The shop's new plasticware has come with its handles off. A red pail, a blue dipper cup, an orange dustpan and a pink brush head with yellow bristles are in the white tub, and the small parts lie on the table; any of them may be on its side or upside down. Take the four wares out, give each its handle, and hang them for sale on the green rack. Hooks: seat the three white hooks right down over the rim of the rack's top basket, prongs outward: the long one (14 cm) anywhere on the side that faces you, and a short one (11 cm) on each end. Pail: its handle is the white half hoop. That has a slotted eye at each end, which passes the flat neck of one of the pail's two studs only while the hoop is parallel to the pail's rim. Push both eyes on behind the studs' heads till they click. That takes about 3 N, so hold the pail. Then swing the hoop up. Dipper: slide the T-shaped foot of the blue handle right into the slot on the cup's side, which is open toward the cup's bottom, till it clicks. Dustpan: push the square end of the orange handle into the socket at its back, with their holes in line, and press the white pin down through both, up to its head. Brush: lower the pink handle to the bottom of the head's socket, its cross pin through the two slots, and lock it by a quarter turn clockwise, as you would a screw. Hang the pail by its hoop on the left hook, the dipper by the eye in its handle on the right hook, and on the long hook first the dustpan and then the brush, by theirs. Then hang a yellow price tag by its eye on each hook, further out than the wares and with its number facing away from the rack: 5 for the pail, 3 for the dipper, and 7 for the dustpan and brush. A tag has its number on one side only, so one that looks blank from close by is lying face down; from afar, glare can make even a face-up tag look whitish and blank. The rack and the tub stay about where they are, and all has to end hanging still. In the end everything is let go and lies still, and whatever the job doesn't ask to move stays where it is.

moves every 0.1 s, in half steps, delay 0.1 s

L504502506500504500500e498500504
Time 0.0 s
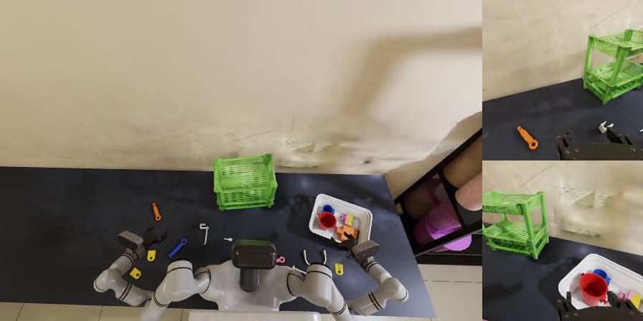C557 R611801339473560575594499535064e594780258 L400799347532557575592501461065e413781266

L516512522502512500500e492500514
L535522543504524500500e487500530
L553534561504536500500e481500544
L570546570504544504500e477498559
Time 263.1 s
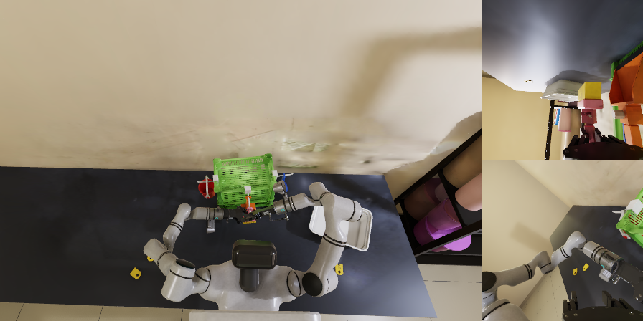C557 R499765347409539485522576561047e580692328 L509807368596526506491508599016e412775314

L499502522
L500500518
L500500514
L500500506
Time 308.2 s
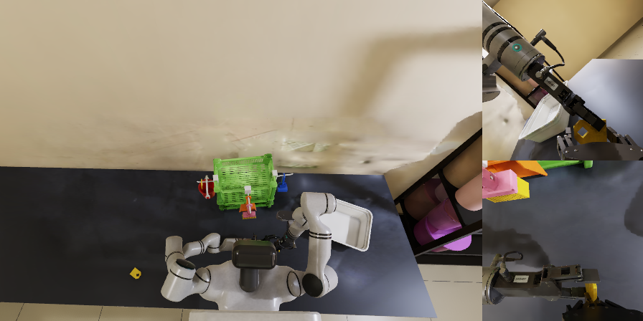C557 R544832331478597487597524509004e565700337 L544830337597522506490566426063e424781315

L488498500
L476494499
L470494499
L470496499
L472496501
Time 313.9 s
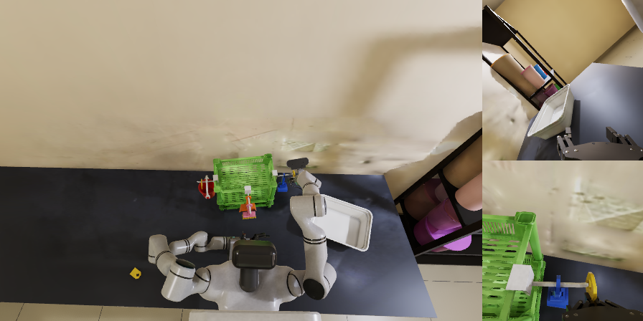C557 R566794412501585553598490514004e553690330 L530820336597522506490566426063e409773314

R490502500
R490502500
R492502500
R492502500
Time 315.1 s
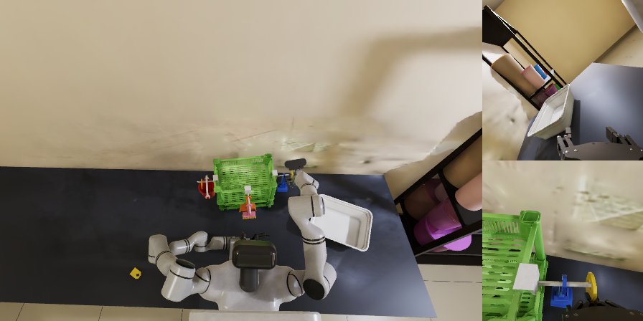C557 R564794412501585553598490515004e552690330 L530820336597522506490566426063e409773314

hold
R494504500
R488506500
R486506498
R488502498
R490502498
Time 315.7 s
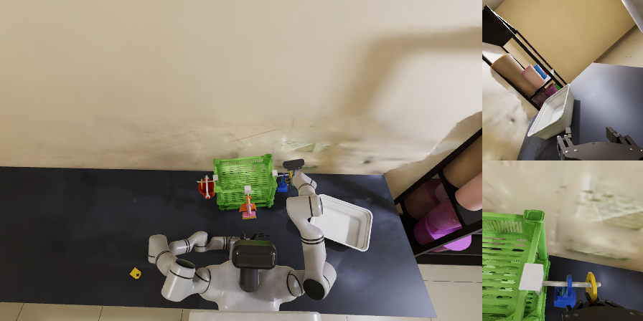C557 R562795412501585553598490514004e550691330 L530820336597522506490566426063e409773314

R488502500
R492504500
R498504500
R502504500
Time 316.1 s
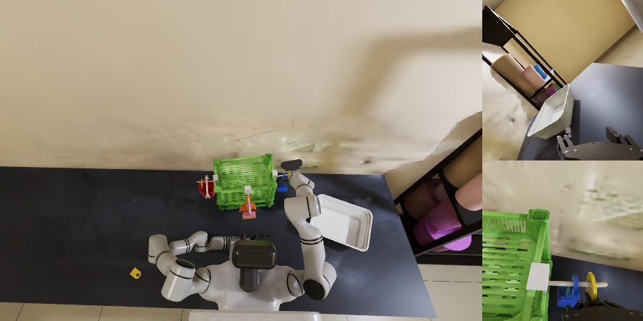C557 R560796412501585553598490515004e549691330 L530820336597522506490566426063e409773314

R502506500
R502504500498500500514
R502502500498500500512
R504502500498500500510
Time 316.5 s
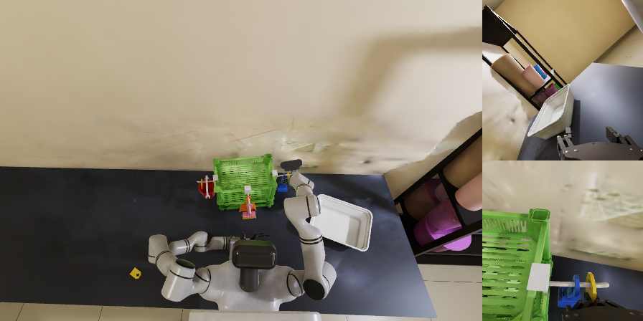C557 R559796412501585553598490515005e549691330 L530820336597522506490566426063e409773314

R504502498
R504502498
R504502498
hold
R504478484
R501454470
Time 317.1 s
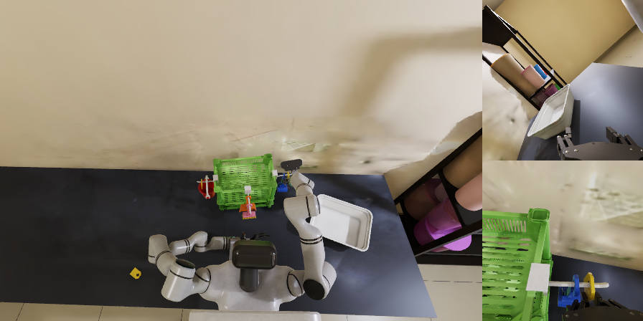C557 R560796411501585552598490515015e549691329 L530820336597522506490566426063e409773314

R495444476502500500524
R496454480502500500524
R498474488502500500516
R498490498
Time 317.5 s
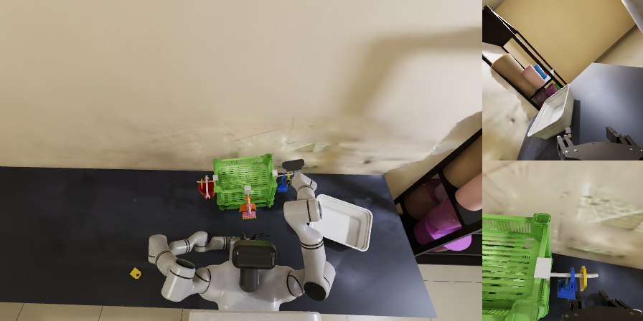C557 R560788406501585552598490514037e547685324 L530820336597522506490566426063e409773314

hold
hold
hold
L498500504502500500500e498500498
L492496510508500500500e496500494
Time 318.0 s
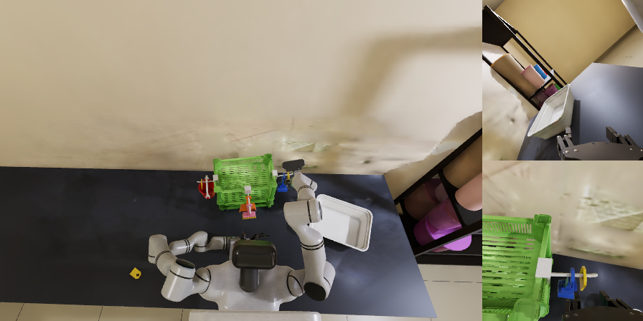C557 R560787406501585552598490514039e547684323 L530820336597522506490566426063e409773314

L486492518518500500500e492500488
L477490527528500499500e488500484
L469488535534500501500e486500480
L457492541540500503500e481498474
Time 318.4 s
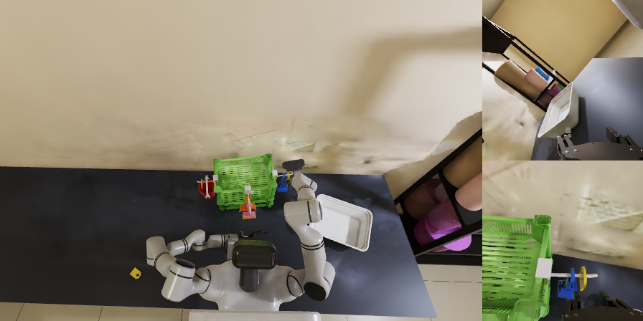C557 R560787406501585553598490514039e547684323 L527818340598520509490577437063e407773312

L447496541546502507500e479498470
L435504541550502511500e477498467
L423512540554502517500e477496463
L411524538557504523500e475494459
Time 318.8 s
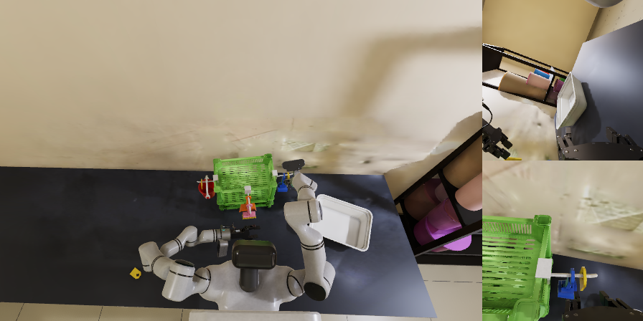C557 R560787406501585553598490514039e547684323 L517817348597520514486592463063e404772307

L397534534557506529500e477494457
L383546529555506535500e477492453
L368558519551508541500e477488451
L352568511545510547500e479486450
